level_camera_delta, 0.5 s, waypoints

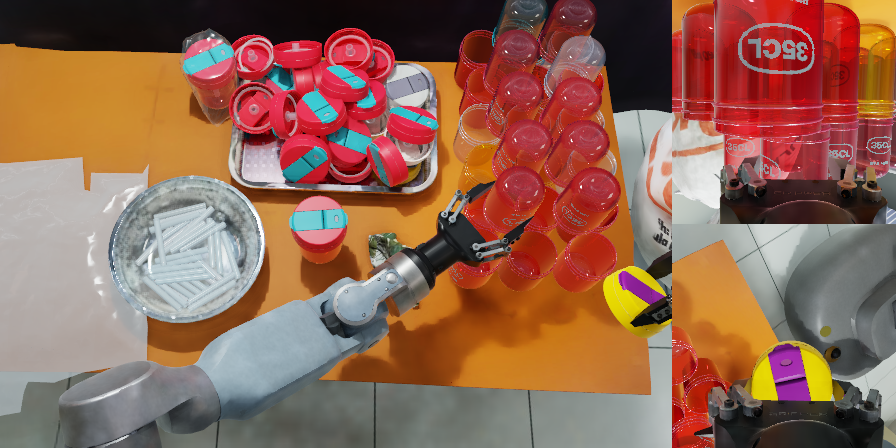R 367 819 227, -52 82 -24, -42 -49 -77, 82. L 262 937 415, 81 0 59, -59 0 81, 72. Camera 1086, 0 93 37, 100 0 0

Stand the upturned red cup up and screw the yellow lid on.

R500500500500500500490 L452481461499502499489
